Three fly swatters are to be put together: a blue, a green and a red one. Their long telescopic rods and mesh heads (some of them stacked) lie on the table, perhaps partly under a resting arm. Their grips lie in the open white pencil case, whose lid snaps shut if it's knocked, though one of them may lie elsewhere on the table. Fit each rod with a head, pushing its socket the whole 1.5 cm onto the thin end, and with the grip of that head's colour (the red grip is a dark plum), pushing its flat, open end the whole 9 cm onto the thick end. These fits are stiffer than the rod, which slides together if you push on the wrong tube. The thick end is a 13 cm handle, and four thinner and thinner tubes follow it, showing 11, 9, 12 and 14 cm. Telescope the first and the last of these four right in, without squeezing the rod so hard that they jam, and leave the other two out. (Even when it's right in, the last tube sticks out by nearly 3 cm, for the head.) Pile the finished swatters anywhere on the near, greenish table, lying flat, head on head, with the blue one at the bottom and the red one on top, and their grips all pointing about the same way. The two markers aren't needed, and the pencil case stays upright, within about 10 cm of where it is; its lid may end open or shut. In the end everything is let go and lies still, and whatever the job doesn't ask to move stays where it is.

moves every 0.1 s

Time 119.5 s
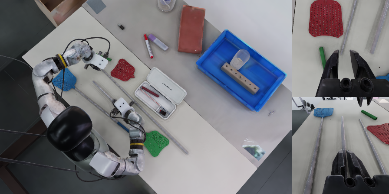C575 R467855334437545563570500571007e496827261 L455846371537592485452506413020e403796351

L489501536507492505500
L489501531506492505500
L492501519503495503500
L494501516503496503500
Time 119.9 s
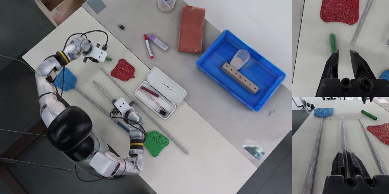C575 R467855335437545563570500571007e496827261 L452847382534594495459510409020e407796352

L495501515503497503500
L495500515503497503500
L494500513503497502500
L495500512502497502500
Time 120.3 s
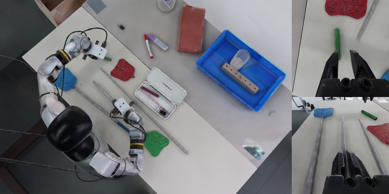C575 R467855335437545563570500571007e496827261 L451847386532595499462511408020e409796352

L497500511502497502500
L497499511502498502500
L496500510502498502500
L496500508
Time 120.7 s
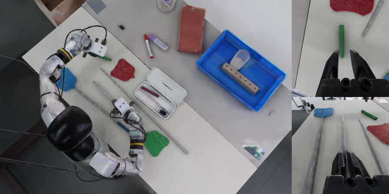C575 R467855335437545563570500571007e496827261 L451847389530595501464512407020e411796353

L497500505
L498499503
hold
hold
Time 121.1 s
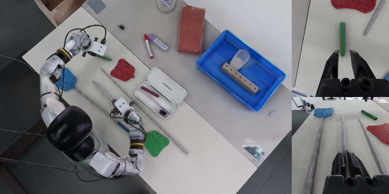C575 R467855335437545563570500571007e496827261 L450847390530595501465512407020e411797353

hold
L511507498
L522516495
L523519496
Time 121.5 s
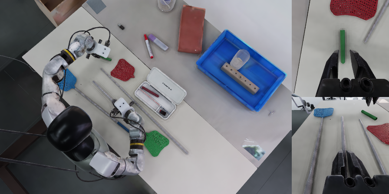C575 R467855335437545563570500571007e496827261 L456851388530595500463512408020e414798353

L516518499502498501500
L507515502
L502514503
L499514503
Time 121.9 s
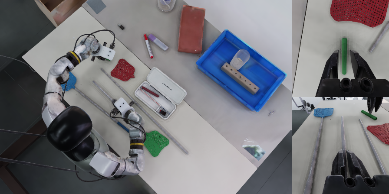C575 R467855335437545563570500571007e496827261 L459856388530595502465513407020e419801352

L498514503
L498512503500500501492
L497509502500499501492
L497504502501499501495
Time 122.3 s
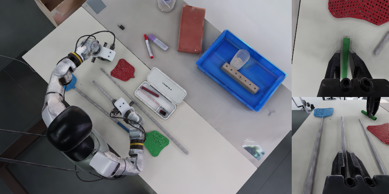C575 R467855334437545563570500571007e496827261 L459860389530595502465513407014e421802352

L499501502
L499500500500500501494
L498500500500500501494
L498490499
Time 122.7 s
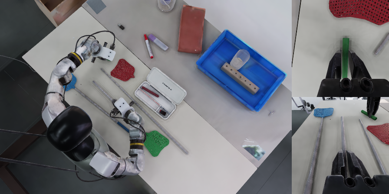C575 R467855334437545563570500571007e496827261 L459860389530595503466513407012e421802352

L498480498
L495477493499503500500
L493478488498505500505
L484484481497509501500
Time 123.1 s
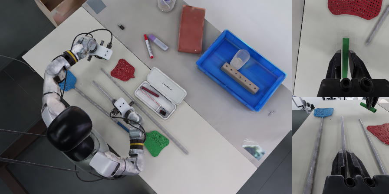C575 R467855334437545563570500571007e496827261 L454853388527596502462512408012e414799353

L477488476496513502500
L483493479497511501500
L484494479497513500500
L478495478496513501500
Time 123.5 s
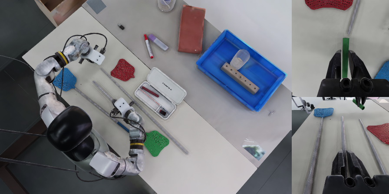C575 R467855334437545563570500571007e496827261 L444851381522597495450507414012e404796351

L475495479496513501500
L481496479496513500500
L484497482497512500500
L485497485498510500500
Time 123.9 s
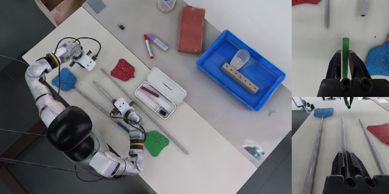C575 R467855335437545563570500571007e496827261 L435850374518598488438501422012e397793349

L488497488498508500500
L494497492499505499500
L498500493499503499500
L499502493
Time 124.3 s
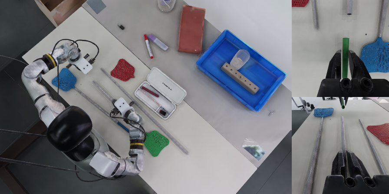C575 R467855334437545563570500571007e496827261 L432850371516598485433500426012e395791347

L500503493499502499500
L499502494
L501503495
L503505495
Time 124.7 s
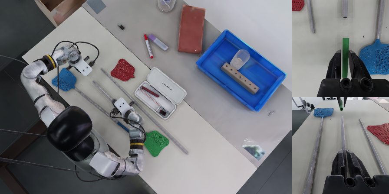C575 R467855334437545563570500571007e496827261 L433851369516597484431500427012e394791347

L504505496
L502504497
L500502498
hold
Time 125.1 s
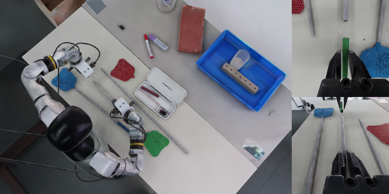C575 R467855334437545563570500571007e496827261 L434852367517597484431500427012e394791347

hold
hold
hold
hold
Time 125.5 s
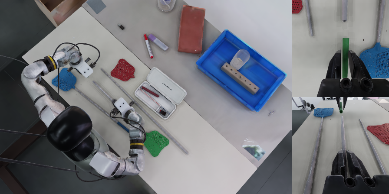C575 R467855334437545563570500571007e496827261 L433853367516597484432499427012e394792347

hold
hold
hold
hold
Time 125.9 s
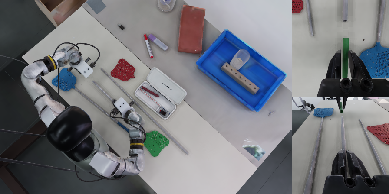C575 R467855334437545563570500571007e496827261 L433853367517597484432500427012e394792347

hold
L504502497
L507504495
L509505494
L509504494500501500500
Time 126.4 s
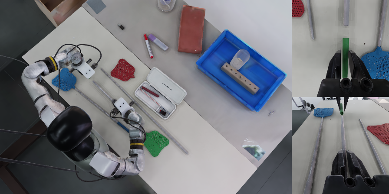C575 R467855334437545563570500571007e496827261 L435853366517597484432500427012e395792347

L508504494
L507504494
L505503496
L505502496
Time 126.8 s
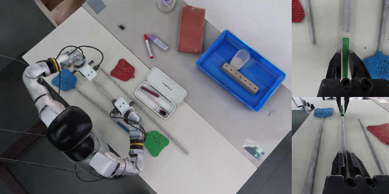C575 R467855334437545563570500571007e496827261 L437854364517597484432500427012e395793348

L506501495
L505500495
L503500497
L502500498
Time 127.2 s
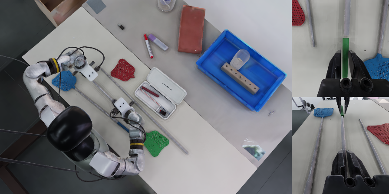C575 R467855334437545563570500571007e496827261 L438854363517597484432500427012e396793348

L501501499
hold
L502501498
L503501496
L504501495
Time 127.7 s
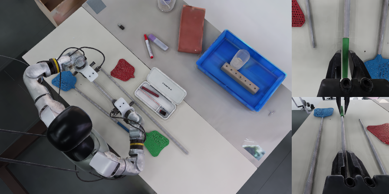C575 R467855334437545563570500571007e496827261 L439855363517597484432500427012e396793348

L504501495
L504501495
L505501495
L504501496
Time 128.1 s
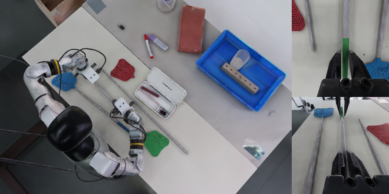C575 R467855334437545563570500571007e496827261 L440855361517597484432500427012e396794348

L503501497
L502500498
hold
hold
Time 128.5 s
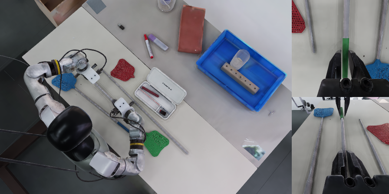C575 R467855335437545563570500571007e496827261 L441855361517597484432500427012e396794348

hold
hold
L503501497497505497490
L506501494494508495490
